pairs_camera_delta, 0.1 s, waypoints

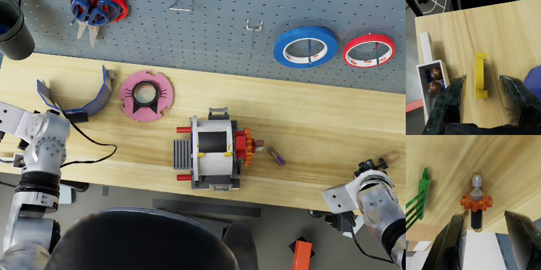R 342 82 756, 30 -14 94, -48 -88 2, 34. L -361 -11 757, -60 -2 80, 31 -93 21, 32. Camera 811, 0 -23 -97

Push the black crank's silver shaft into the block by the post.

R: position x=+7 y=+8 z=-1 rotation rx=-1.2 ry=+1.0 rz=+0.6 grip=+1 | L: position x=+0 y=+0 z=+0 rotation rx=+0.1 ry=-0.3 rz=+0.1 grip=-1
